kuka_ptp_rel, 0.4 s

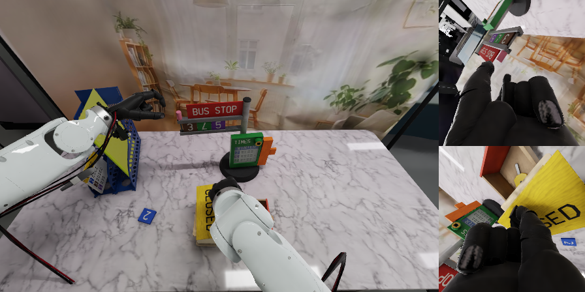R joints -87 -79 47 -123 -108 -2 71, 359 -36 156, -1 13 -99, -100 -6 0, 9, tips 25 -127 192, 22 -149 190, -3 -121 122, 12 -123 89, 27 -118 103. L joints 39 -33 -31 -84 -14 -16 -2, 587 168 338, 10 -96 -25, 100 9 2, 35, tips -17 113 219, -22 157 201, -22 118 121, -8 119 114, 8 117 107. Camera 90 -12 704, 68 0 -73, 0 -100 0

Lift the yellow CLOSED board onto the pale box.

R: PTP_REL {A1 -1.81, A2 -0.70, A3 0.74, A4 1.20, A5 -1.39, A6 -0.59, A7 -2.29}
R: GRIP(0.0)
L: GRIP(34.6)
